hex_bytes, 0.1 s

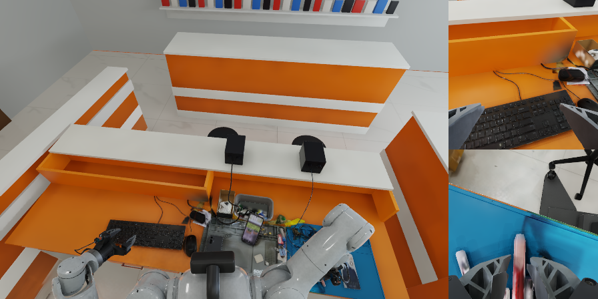R 450 1206 216, 4 96 -27, -99 0 -17, 23. L -456 978 349, 30 58 76, 93 -1 -36, 79. Camera 1229, -1 76 65, 100 2 0

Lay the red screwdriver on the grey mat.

7FC802818800800800B79800800800800800800000
